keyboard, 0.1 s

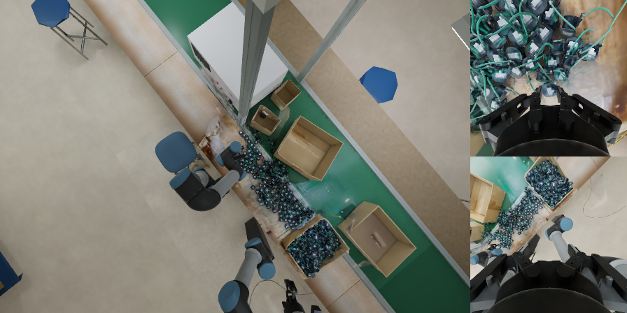R 218 830 -537, 0 100 0, -11 0 -99, 85. L 4 1475 127, -1 100 -1, -95 -1 -32, 31. Camera 1510, 0 100 5, 100 0 0

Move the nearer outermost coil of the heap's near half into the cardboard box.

L> d5 r20 s6 x31
